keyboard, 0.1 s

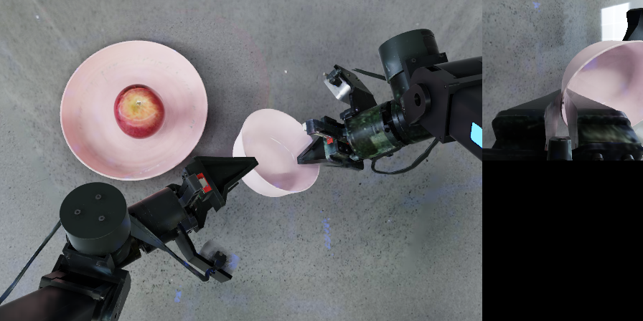R 89 623 142, -66 74 -12, -75 -66 5, 3. L -4 567 109, 81 29 50, 26 -96 12, 85. Camera 719, 0 98 22, 100 0 0

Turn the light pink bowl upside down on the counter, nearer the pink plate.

R> x3 L> d3 f2 w1 x11
